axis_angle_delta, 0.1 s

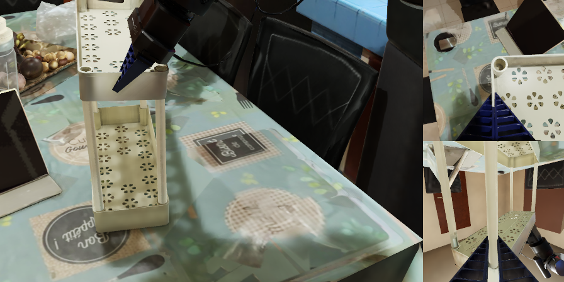R 542 -176 225, 57 81 -16, -82 58 1, 15. L 613 173 289, 61 -4 -79, -3 -100 3, 3. Camera 653 883 655, -21 -81 -55, -97 24 3

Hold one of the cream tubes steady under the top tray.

right position: -0.2 -0.1 0.0; rotation: 0.65 -0.74 0.17 0.6; gripper: 0.0
left gripper: 0.0
